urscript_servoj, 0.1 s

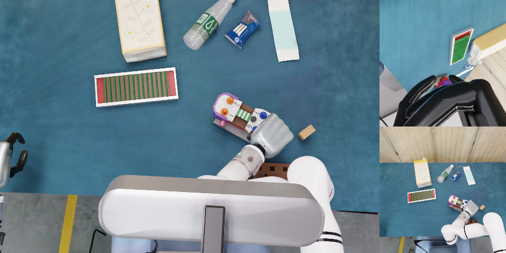R joints 80 -106 32 -91 33 117 -31, 399 -174 113, 43 39 -81, 67 -74 0, 13, tips -20 104 107, -41 117 136, -43 79 92, -54 79 74, -68 84 61. L joints -11 -69 8 -91 79 95 7, 320 420 187, 42 -61 -67, 88 9 47, 17, tips 28 98 114, 53 115 133, 49 78 87, 63 78 74, 72 83 55. Camera 209 1 1117, 19 1 -98, 3 -100 0
servoj([1.3956, -1.8502, 0.5527, -1.5829, 0.5728, 2.0341, -0.5476]) # right
rq_move(223) # right
set_thumb([-0.020, 0.104, 0.107]) # right
set_index([-0.041, 0.117, 0.136]) # right
set_middle([-0.043, 0.079, 0.092]) # right
set_ring([-0.054, 0.079, 0.074]) # right
set_little([-0.068, 0.084, 0.061]) # right
servoj([-0.1949, -1.2078, 0.1483, -1.5796, 1.3748, 1.6572, 0.1288]) # left
rq_move(211) # left
set_thumb([0.028, 0.098, 0.114]) # left
set_index([0.053, 0.115, 0.133]) # left
set_middle([0.049, 0.078, 0.087]) # left
set_ring([0.063, 0.078, 0.074]) # left
set_little([0.072, 0.083, 0.055]) # left

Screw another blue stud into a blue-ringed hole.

servoj([1.4207, -1.8804, 0.5903, -1.5023, 0.6018, 2.0487, -0.5488]) # right
rq_move(232) # right
rq_move(209) # left
set_index([0.053, 0.114, 0.133]) # left
